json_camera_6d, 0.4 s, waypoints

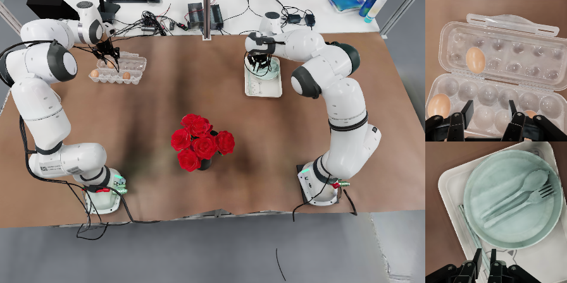R 257 -428 1374, -4 42 91, 93 36 -13, 18. L -580 -458 1336, -6 41 91, 99 -7 10, 55. Camera 1160, 1 -40 -91
{"right": {"position": [0.257, -0.428, 1.374], "rotation": [0.377, -0.836, 0.399, 0.925, 0.358, -0.126], "gripper": 0.018}, "left": {"position": [-0.580, -0.458, 1.336], "rotation": [-0.105, -0.910, 0.401, 0.993, -0.072, 0.096], "gripper": 0.055}}

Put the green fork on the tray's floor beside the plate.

{"right": {"position": [0.292, -0.446, 1.383], "rotation": [0.788, -0.558, 0.262, 0.616, 0.722, -0.316], "gripper": 0.018}, "left": {"position": [-0.630, -0.507, 1.372], "rotation": [-0.263, -0.881, 0.392, 0.965, -0.238, 0.112], "gripper": 0.055}}
